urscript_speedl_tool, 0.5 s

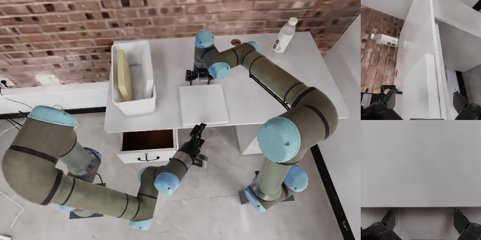R 92 903 675, 0 100 5, -100 0 -7, 88. L 93 843 365, 50 36 79, 0 91 -42, 88. Camera 914, -1 89 45, 100 1 0

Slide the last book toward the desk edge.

speedl(in_tool([0.045, -0.005, -0.001, 0.00, 0.00, 0.01]), a=5) # right
rq_move(0) # right
speedl(in_tool([0.000, 0.048, 0.027, 0.26, 0.00, 0.15]), a=5) # left
rq_move(0) # left
